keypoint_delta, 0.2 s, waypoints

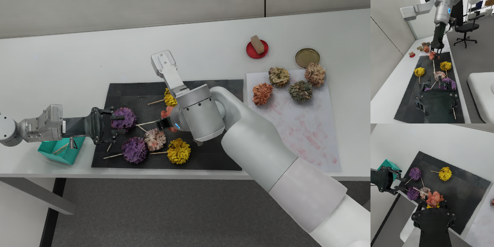R -184 740 394, -41 81 41, 86 20 47, 34. L -314 738 392, 93 35 15, 7 24 -97, 27. Camera 853, -17 88 45, 98 19 0

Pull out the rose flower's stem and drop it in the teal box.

R503497501530507517472493485 L501501500501500495501498503
